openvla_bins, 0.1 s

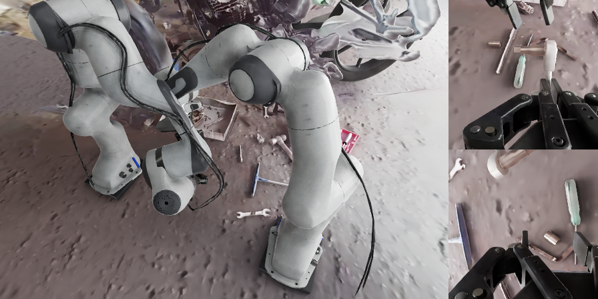R -118 9 1056, 31 86 40, -79 0 61, 55. L -116 94 960, 7 -11 99, 99 9 -6, 7. Camera 898, 1 -67 -74

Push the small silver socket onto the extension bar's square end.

129 128 130 131 115 121 159 128 128 128 128 128 128 0
